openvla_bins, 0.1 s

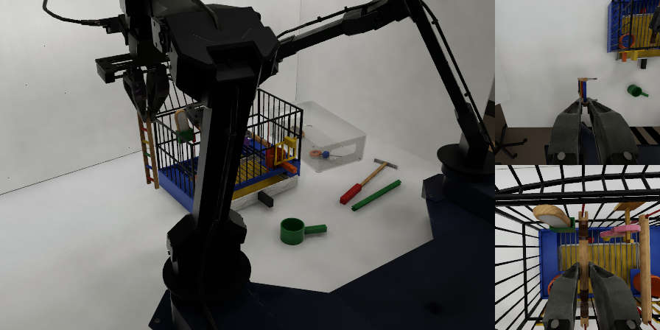R -85 -67 1184, -24 60 76, 82 -29 49, 11. L -168 -87 863, -8 80 60, 84 -27 48, 6. Camera 668, 0 -87 -50

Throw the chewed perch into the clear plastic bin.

128 127 127 133 126 131 0 128 128 128 128 128 128 0
